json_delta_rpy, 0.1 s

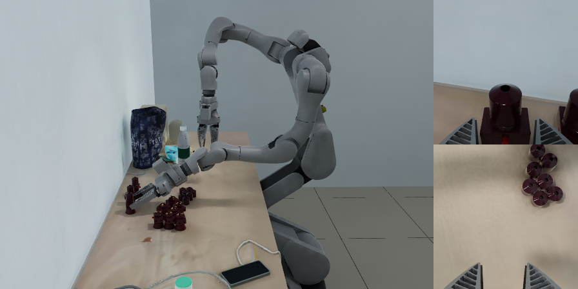R 393 0 179, 3 12 -99, 97 -26 0, 41. L 719 220 44, 87 12 -49, 13 -99 0, 56. Camera 552 1782 853, -10 -93 -34, -99 11 0

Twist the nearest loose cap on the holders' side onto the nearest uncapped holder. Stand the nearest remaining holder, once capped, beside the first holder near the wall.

{"right": {"grip": 0.35}, "left": {"position": {"x": -0.1, "y": 1.4, "z": 0.9}, "grip": 0.47}}
